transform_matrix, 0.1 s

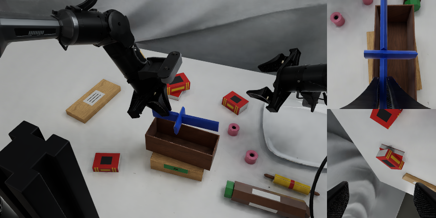R 484 -138 167, 40 72 -57, -90 17 -41, 71. L 322 56 159, 5 -49 -87, -100 4 -7, 8. Camera -100 -86 616, 66 23 -72, 32 -95 0
right matrix: 0.197 -0.897 0.396 0.484 -0.677 0.168 0.717 -0.138 -0.710 -0.409 -0.574 0.167; gripper: 0.071
left matrix: -0.068 -0.997 0.047 0.322 -0.869 0.036 -0.493 0.056 0.490 -0.074 -0.869 0.159; gripper: 0.008

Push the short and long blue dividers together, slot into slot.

right matrix: 0.197 -0.894 0.402 0.484 -0.682 0.170 0.711 -0.142 -0.704 -0.414 -0.577 0.168
left matrix: -0.066 -0.998 0.002 0.316 -0.868 0.056 -0.493 0.054 0.491 -0.034 -0.870 0.152; gripper: 0.000
